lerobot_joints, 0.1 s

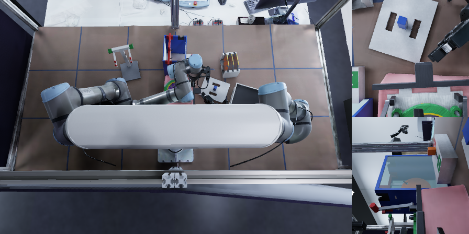R joints 2 -88 108 -156 -39 -90, 349 -205 110, 78 63 0, 0 1 -100, 43. L joints -27 -160 -83 -71 -109 23, 401 -127 235, 1 -2 -100, -100 6 -1, 0. Camera -141 -15 1607, 21 1 -98, -1 -100 -1
{"right_j1.pos": 1.6, "right_j2.pos": -88.4, "right_j3.pos": 107.9, "right_j4.pos": -155.7, "right_j5.pos": -39.3, "right_j6.pos": -90.1, "right_grip.pos": 49, "left_j1.pos": -26.9, "left_j2.pos": -160.3, "left_j3.pos": -83.4, "left_j4.pos": -71.4, "left_j5.pos": -108.6, "left_j6.pos": 22.8, "left_grip.pos": 0}

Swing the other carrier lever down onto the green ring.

{"right_j1.pos": 1.6, "right_j2.pos": -88.4, "right_j3.pos": 107.9, "right_j4.pos": -155.7, "right_j5.pos": -39.3, "right_j6.pos": -90.1, "right_grip.pos": 48, "left_j1.pos": -27.1, "left_j2.pos": -161.0, "left_j3.pos": -82.7, "left_j4.pos": -71.5, "left_j5.pos": -108.7, "left_j6.pos": 23.0, "left_grip.pos": 0}
